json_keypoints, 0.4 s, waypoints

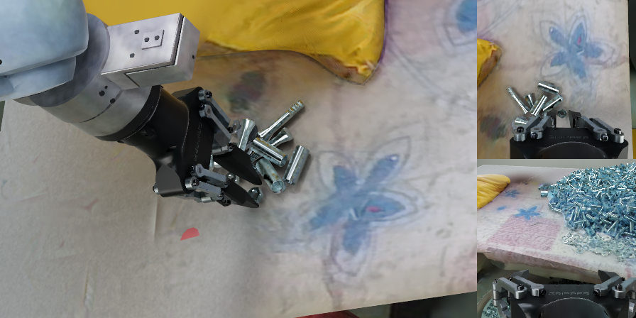R 297 -330 111, 78 23 -58, 26 -96 -3, 103. L 503 216 13, 0 -1 -100, -100 9 0, 21. Camera 109 -233 710, 46 49 -74, 4 -84 -54
{"right": {"points": [203.9, -357.8, 180.8, 281.2, -270.7, 112.6, 313.5, -389.7, 108.9]}, "left": {"points": [503.1, 217.3, 132.9, 482.8, 218.2, 12.9, 523.3, 214.5, 12.9]}}

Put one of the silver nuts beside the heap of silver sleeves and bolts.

{"left": {"points": [504.1, 217.7, 132.0, 490.2, 218.5, 12.0, 517.9, 216.0, 12.0]}}
